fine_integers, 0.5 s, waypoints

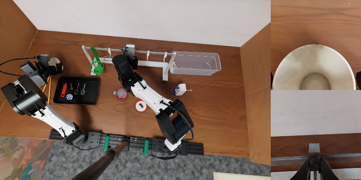R 455 25 245, 95 0 -31, -1 -100 -3, 10. L 438 532 77, 86 6 -50, 6 -100 0, 93. Camera 17 -44 871, 34 2 -94, 10 -100 1
45515,2482,24460,-25242,411,-18363,1048,43778,53192,7737,-26909,-849,-15520,9339

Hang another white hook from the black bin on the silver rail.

45492,2942,22599,-25253,-255,-18224,0,43993,53329,7433,-26921,-992,-15473,9345
